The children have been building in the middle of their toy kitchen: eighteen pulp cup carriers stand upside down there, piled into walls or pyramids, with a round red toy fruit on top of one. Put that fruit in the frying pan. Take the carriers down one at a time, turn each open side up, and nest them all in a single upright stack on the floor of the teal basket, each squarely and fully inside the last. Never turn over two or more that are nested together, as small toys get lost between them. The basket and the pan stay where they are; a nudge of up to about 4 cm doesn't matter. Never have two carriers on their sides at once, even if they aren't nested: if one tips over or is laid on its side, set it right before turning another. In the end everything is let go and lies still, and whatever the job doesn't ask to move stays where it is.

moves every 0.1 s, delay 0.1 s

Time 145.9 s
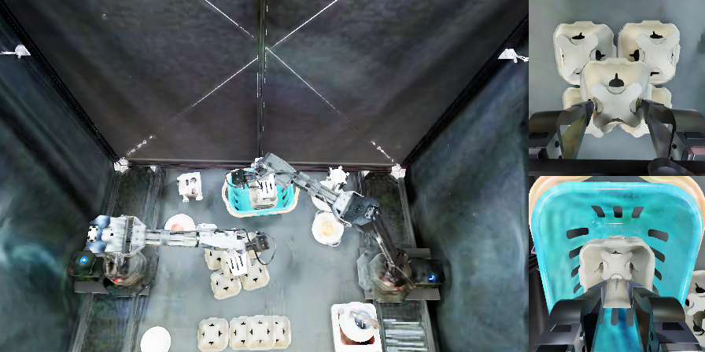C564 R505783372493600506509507401023 L480796310501600499474501597054

R503460467512503526500 L499471499500501495490
R504469463511503528500 L502454499501502489490
R504477459509503529500 L506443496501505478490
R505482458507503529500 L507440494502507469490
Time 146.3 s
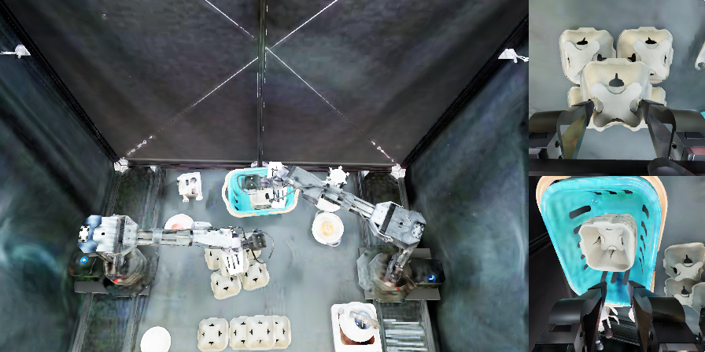C564 R506767362463590522500524403023 L479787310506600499475502597054

R504488456505502529500 L508448492503509463490
R504491455503501530500 L508456491503509461490
R503494453500499530500 L509466489504509461490
R503496452499498529500 L510470489504508460490
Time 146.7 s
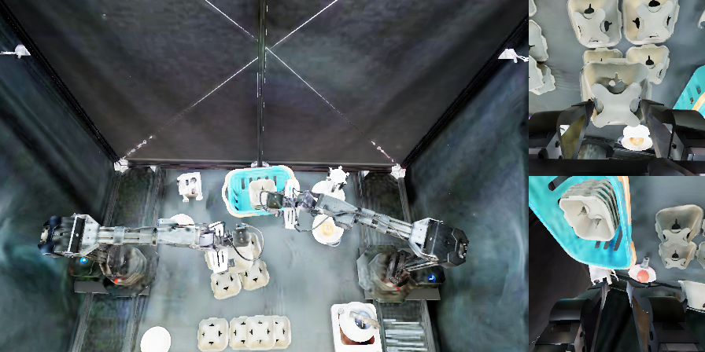C564 R508759346433569529488529405023 L480770309546589500485508599054

R502498451496497529500 L510473489504507460490
R501500450495496528500 L511475490505507460490
R500501450493494527500 L511479491505506460490
R499503451492492526500 L510481490505506460490
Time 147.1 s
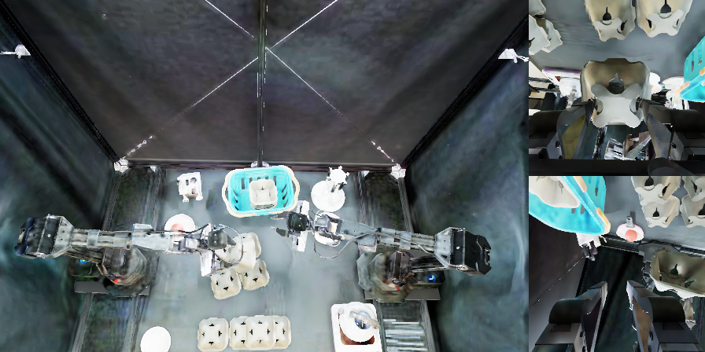C564 R509755329412540525482521404023 L483762307582558500495507600054

R496505451491490524500 L509482490504505463490
R494506451492488523500 L508485491504503467490
R485508455492489519500 L507490493502502474490
R478510460491490515500 L506494494502502479490
